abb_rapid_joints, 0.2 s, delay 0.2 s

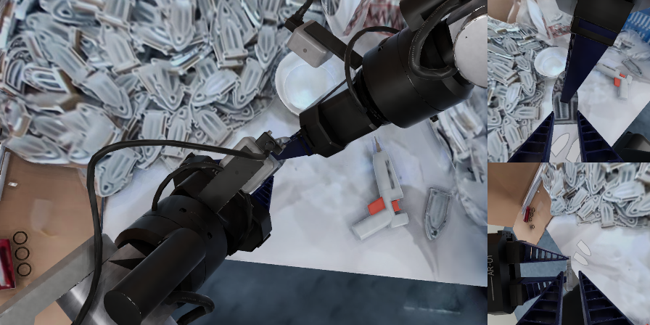R joints -61 -17 45 -72 -80 78 -84, 324 112 166, -21 59 -78, 62 -53 -57, 23. L joints 13 54 -28 -131 22 28 78, 301 130 145, 62 -53 -58, -63 -78 3, 32. Camera 144 235 832, 23 -12 -97, 8 -99 14
T_ROB_R: MoveAbsJ [-60.8,-16.9,45.0,-72.5,-79.5,77.9,-84.1], vmax, fine, tool0;
T_ROB_R: g_MoveTo 22.6;
T_ROB_L: MoveAbsJ [13.2,53.6,-28.0,-131.0,21.5,28.0,78.0], vmax, fine, tool0;
T_ROB_L: g_MoveTo 31.8;

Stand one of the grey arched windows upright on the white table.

T_ROB_R: MoveAbsJ [-60.8,-16.9,45.0,-71.8,-80.0,77.8,-85.0], vmax, fine, tool0;
T_ROB_R: g_MoveTo 0.0;
T_ROB_L: MoveAbsJ [13.2,53.6,-28.0,-131.0,21.6,28.1,78.1], vmax, fine, tool0;
T_ROB_L: g_MoveTo 20.6;
